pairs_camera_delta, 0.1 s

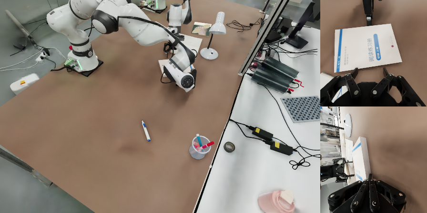R 116 -214 1220, -5 -24 97, -4 97 24, 0. L 99 -371 1332, -4 87 49, -100 0 -8, 88. Camera 862, 6 -59 -80

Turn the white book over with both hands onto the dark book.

R: position x=-3 y=-6 z=+0 rotation rx=+0.1 ry=+0.1 rz=-0.2 grip=+1 | L: position x=+1 y=+13 z=+0 rotation rx=-0.9 ry=+1.4 rz=+0.7 grip=+1
